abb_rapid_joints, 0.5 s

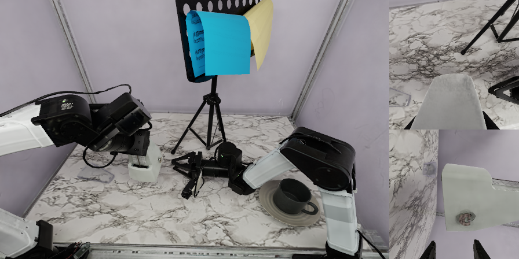R joints 52 119 53 62 -31 -101, 257 58 128, 13 99 -6, -14 8 99, 40. L joints -60 79 81 -62 -34 -42, 236 164 254, 70 -9 -71, -15 -99 -3, 58. Camera -161 -4 633, 77 0 -64, 2 -100 2
T_ROB_R: MoveAbsJ [52.2,119.1,52.5,62.4,-31.1,-100.6], vmax, fine, tool0;
T_ROB_R: g_MoveTo 39.9;
T_ROB_L: MoveAbsJ [-60.4,79.2,80.8,-61.5,-34.1,-42.2], vmax, fine, tool0;
T_ROB_L: g_MoveTo 58.1;

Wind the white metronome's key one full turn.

T_ROB_R: MoveAbsJ [52.8,119.5,54.4,63.5,-29.8,-100.5], vmax, fine, tool0;
T_ROB_R: g_MoveTo 40.1;
T_ROB_L: MoveAbsJ [-60.3,79.3,80.8,-61.5,-34.1,-42.8], vmax, fine, tool0;
T_ROB_L: g_MoveTo 17.8;
